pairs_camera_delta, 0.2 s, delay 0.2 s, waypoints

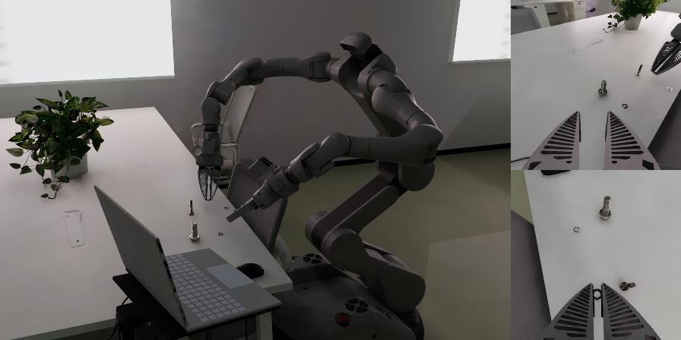R -174 98 1940, -2 100 -9, -100 -2 0, 13. L -62 138 1620, -69 50 52, 41 -32 86, 46. Camera 829, 0 -94 -34

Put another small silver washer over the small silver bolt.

R: position x=-50 y=-15 z=+6 rotation rx=-6.4 ry=+7.1 rz=+1.8 grip=-3 | L: position x=+0 y=+0 z=+0 rotation rx=+0.0 ry=-0.4 rz=+0.2 grip=+1
